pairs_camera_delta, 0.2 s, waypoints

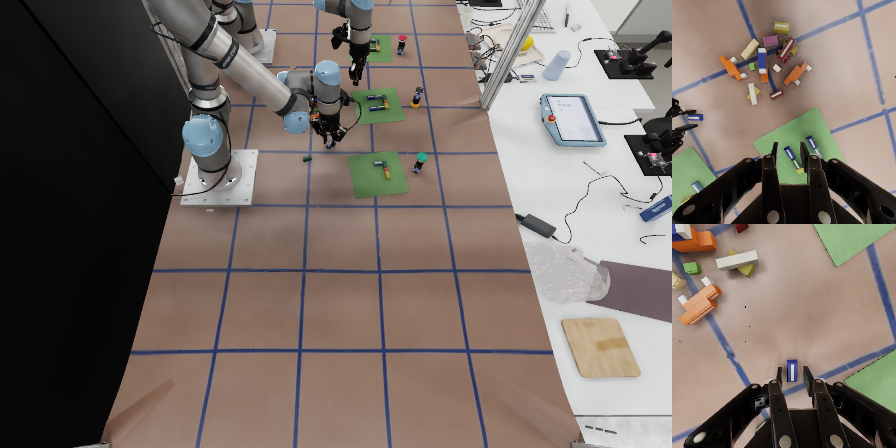R -24 -314 1311, 0 47 88, 91 37 -20, 34. L 81 -552 1312, 0 47 88, 38 -81 44, 35. Camera 1033, 0 -47 -88

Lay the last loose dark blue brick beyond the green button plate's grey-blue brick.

R: position x=+0 y=+2 z=+3 rotation rx=+0.0 ry=-0.2 rz=-0.5 grip=-19 | L: position x=+0 y=+0 z=+0 grip=-1
